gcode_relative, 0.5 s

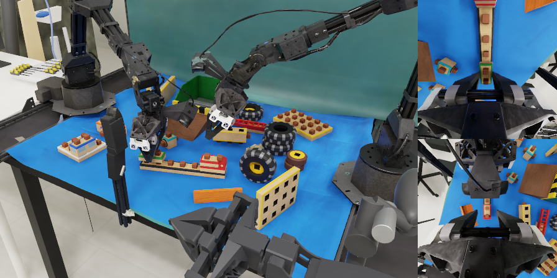R -121 -88 132, -15 47 -87, 95 31 0, 48. L -169 58 40, 1 1 -100, -95 -31 -1, 31. Camera -777 -448 546, 75 42 -51, 49 -87 0

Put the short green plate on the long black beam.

T1 G91 G1 X0.0 Y0.0 Z0.0 A0.0 B0.0 C0.0 S47.9
T2 G91 G1 X0.5 Y-0.3 Z-2.3 A0.0 B0.0 C0.0 S0.0
